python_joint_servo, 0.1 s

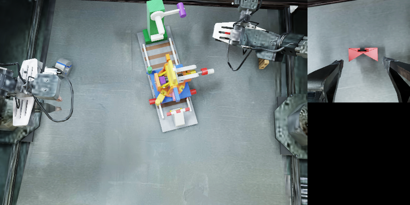R joints -37 4 37 -42 41 91, 282 -233 52, 50 -7 -86, -12 -99 0, 65. L joints -8 -47 42 4 65 -10, -15 253 220, -1 -48 -87, 100 1 -2, 16. Camera -184 7 948, 25 1 -97, 5 -100 1
right.servo_j([-0.645, 0.067, 0.646, -0.727, 0.713, 1.594])
right.gripper.move(0.065)
left.servo_j([-0.133, -0.828, 0.725, 0.071, 1.141, -0.175])
left.gripper.move(0.016)

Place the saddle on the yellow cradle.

right.servo_j([-0.657, 0.089, 0.650, -0.748, 0.688, 1.613])
